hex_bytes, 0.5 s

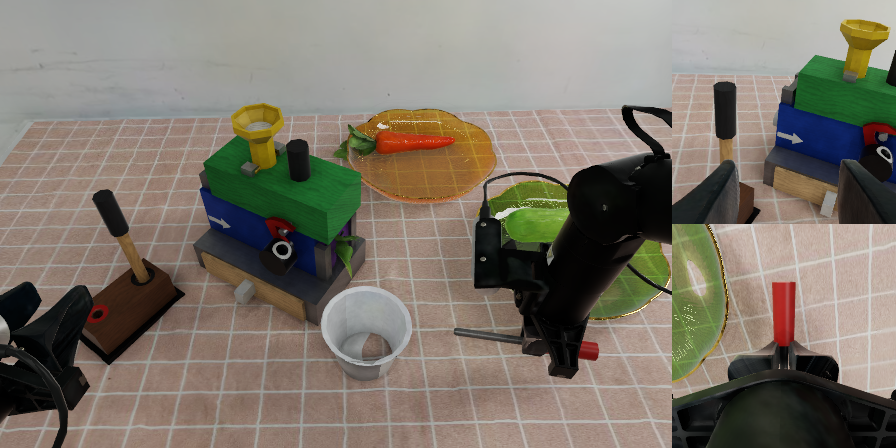R 203 473 280, -2 100 4, -19 4 -98, 9. L -231 306 221, 19 18 97, 98 -9 -17, 42. Camera 529, -2 71 70, 100 3 0

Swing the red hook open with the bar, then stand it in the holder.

68A75876F84F6F7AB6FFFA5D9ADA2068C974621970
